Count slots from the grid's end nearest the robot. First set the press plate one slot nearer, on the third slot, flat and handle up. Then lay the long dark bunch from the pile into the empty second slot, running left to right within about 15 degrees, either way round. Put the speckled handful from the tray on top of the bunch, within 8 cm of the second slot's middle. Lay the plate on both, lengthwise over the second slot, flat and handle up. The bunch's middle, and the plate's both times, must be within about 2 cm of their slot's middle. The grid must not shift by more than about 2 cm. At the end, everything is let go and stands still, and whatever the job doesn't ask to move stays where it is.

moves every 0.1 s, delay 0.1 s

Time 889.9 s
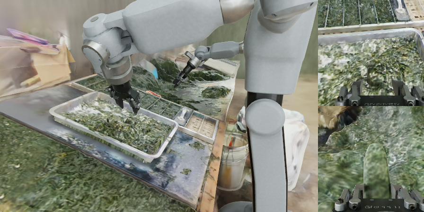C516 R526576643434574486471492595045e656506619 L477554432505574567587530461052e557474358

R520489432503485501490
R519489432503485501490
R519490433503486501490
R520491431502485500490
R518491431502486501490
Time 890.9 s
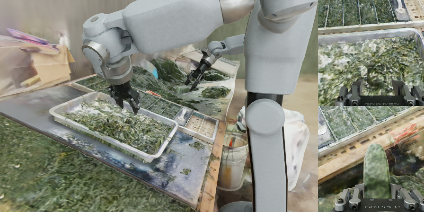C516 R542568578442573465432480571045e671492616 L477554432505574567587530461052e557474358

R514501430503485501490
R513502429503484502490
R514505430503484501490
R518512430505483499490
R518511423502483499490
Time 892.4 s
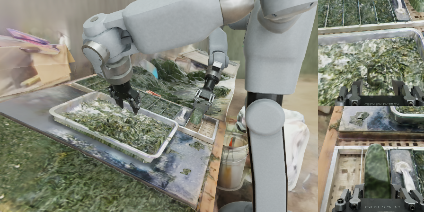C516 R545582504459575448409470529045e586473616 L477554432505574567587530461052e557474358

hold
R499509500
R497518501499501500490
R496522502
R497521501e486506491
R497515501e484500490
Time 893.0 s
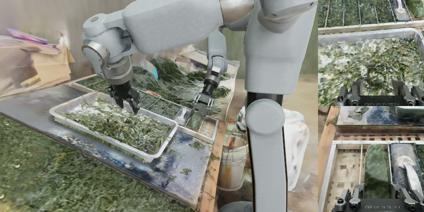C516 R544587504459575448409471530045e584476616 L477554432505574567587530461052e557474358

R498512502
R498506501500500500514
R499503499500500500506
Re492495494
Re492494494
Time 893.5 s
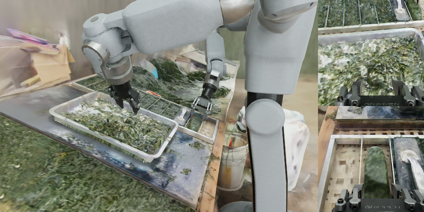C516 R543592505459575448409471530049e580477613 L477554432505574567587530461052e557474358

hold
hold
hold
R503492502 L501507506
R506483504 L502515512500499500500
R512468511 L505525520500499499500
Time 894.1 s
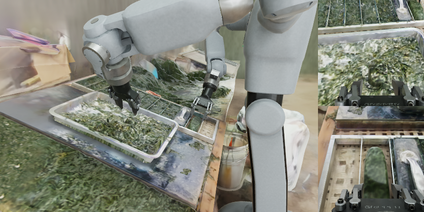C516 R543591505459575448409471530049e579475612 L476555433504574568587530461052e556474358

R517458517 L506530524
R514459532 L506526521
R511464545 L505519515
R507469554 L502513510
R506471556 L502511509
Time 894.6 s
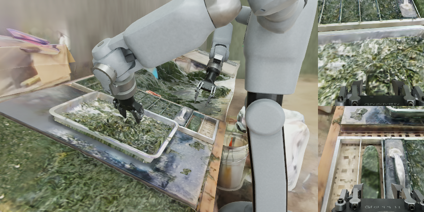C516 R550573521460575448409471529050e606457622 L478566443504573568588530463053e550472361

R504475556e598497508 L504509504500500499460
R502479556e595512502 L505506500500500499460
R499483547499503502500 L502502499500500500460
R498487540 L502502500499500500460
R500491528 L502502500499500500460
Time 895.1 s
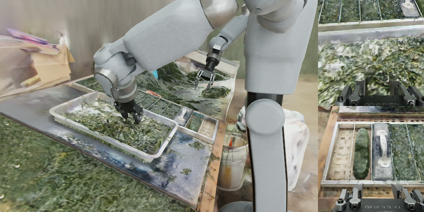C516 R554563546459575448409471530050e646454624 L478569445504573568588530463042e549471362

R500495520 L502502500
R501497509 L502502499
R500499503 L502501499
L502501499
L502501499
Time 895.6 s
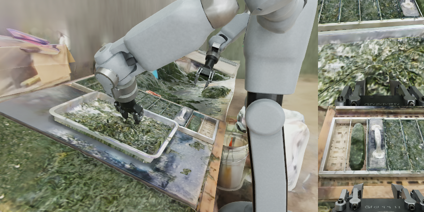C516 R554562553458575448410470531050e650451622 L478569445504573568588530463042e549472362

L501501499
hold
L504491499
L507482499
L516468508502499500490
L524458517502498501490
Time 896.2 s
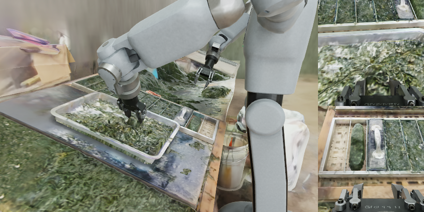C516 R554562553458574448410470531050e650451622 L481567443505574567588528462042e552473360

L538473531503498502490
L546492543503499502490
L552504546
L551504546502500501490
L552506544
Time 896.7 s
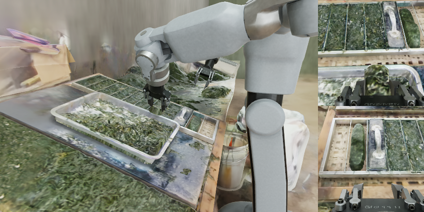C516 R554562553458574448409471531050e650450622 L502561458502574568590529466042e569482353

L553507544
L551508545502500500490
L551508545
L549510545502500500490
L547512547502499500490
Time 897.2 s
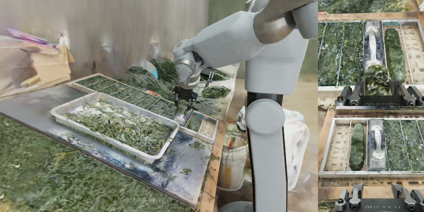C516 R554561553458574448409470531050e650450622 L527567480500573569590529469042e567481355

L542517548
L539520548500500499490
L526523539
L518523532
L504518522
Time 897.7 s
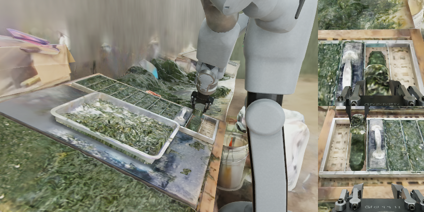C516 R554561553458574448409470531050e650450622 L546577502500572569591529470042e534470374

L499514514
L495506507
L495501503
L494498503
L495498503
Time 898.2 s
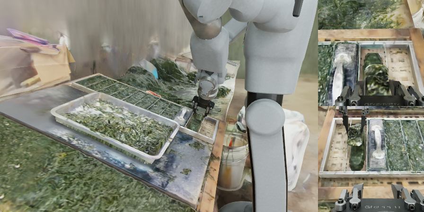C516 R554561553458574448409470531050e650450622 L548582506501573569591528469042e525473383

L495497503
L495497503
L496498502
L497499501
L498499501
hold
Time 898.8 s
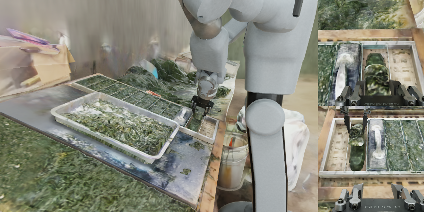C516 R554561553458574448409470531050e650450622 L547582506500572569591529470042e525473383

hold
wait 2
L499506501
L497512501
L497514501
L496513501
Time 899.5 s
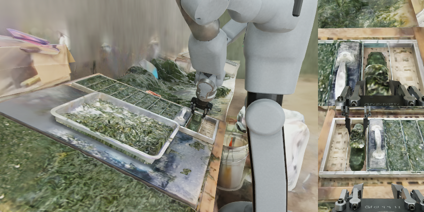C516 R554561553458574448409470531050e650450622 L546584507500572570591529471042e523474385

L498510501e490497514
L498509500e490495515
L499506499500500500514
L500504498500500500510
L501502499500500500508
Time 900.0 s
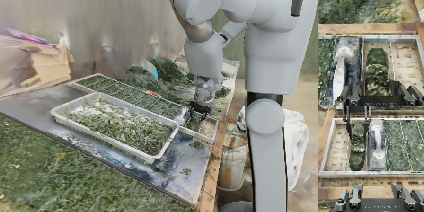C516 R554561553458574448409470531050e650450622 L544588508499572570591529471042e520474390

Le497496505
Le497496505
hold
hold
hold
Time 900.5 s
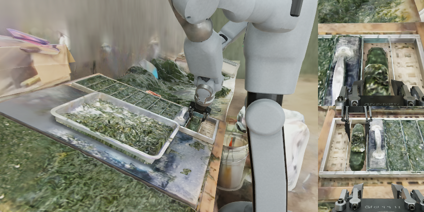C516 R554561553458574448409470531050e650450622 L544588508499571570591529471050e519473391

L501491495
L502481490
L495465485500500500496
L488454482
L474460488
L466473494
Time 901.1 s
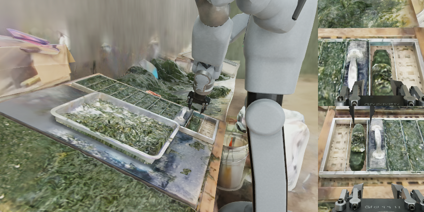C516 R554561553458574448409470531050e650450622 L542576501500572569591529470048e531465377

L469485497
L476490498
L489495500e505502496
L495498501e503503497
hold
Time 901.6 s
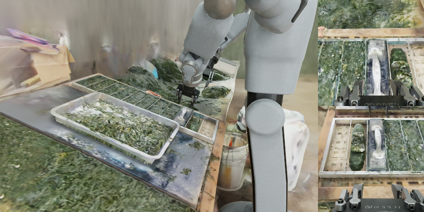C516 R554561553458574448409470531050e650450622 L530568499499572570591529471047e538463371

hold
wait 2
L500506506
L500512512
L501520520
L500524524
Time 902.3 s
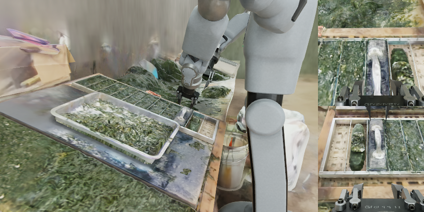C516 R554561553458574448409470531050e650450622 L530570502499572570591529471047e534463375

L501521520
L499515514
L499510510
L499508509
L500504505500500500460
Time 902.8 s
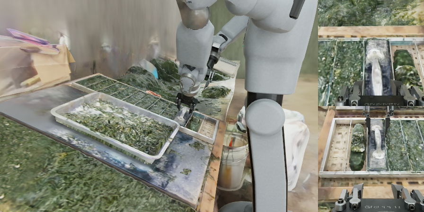C516 R554561553458574448409470531050e650450622 L531580511499572570591529471047e521466389

L500502502500500500460
L500500501500500500464
L500500501500500500483
L500500501500500500483
L500500501500500500483
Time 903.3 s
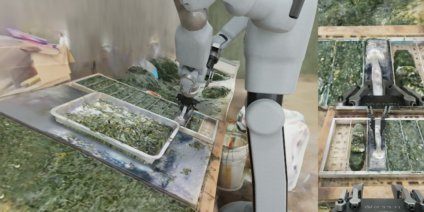C516 R554561553458574448409470531050e650450622 L531581512499572569591529470018e521466390

L502491500
L505482499
L518477496
L530477493
L538491492
L538503493
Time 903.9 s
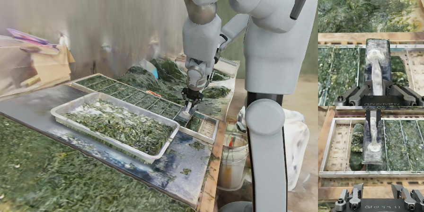C516 R554561553458574448409470531050e650450622 L538573509499572569591530471018e524464385

L527511494e500514497
L516510497e499512499
L503504500
hold
hold
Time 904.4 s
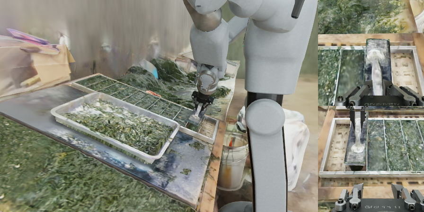C516 R554561553458574448409470531050e650450622 L547577507499572569591529470018e524468384

L500499502
L501499502
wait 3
L499502501
L499505501
L497507500
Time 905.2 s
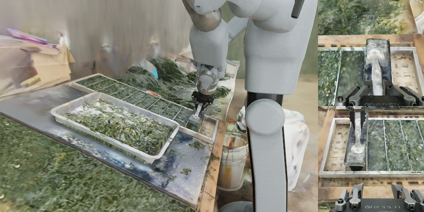C516 R554561553458574448409470531050e650450622 L547577507500572569591529470018e524468385

L497507500
L497504500500500500523
L498502500500500500523
L499501500500500500520
L499501499500500500506
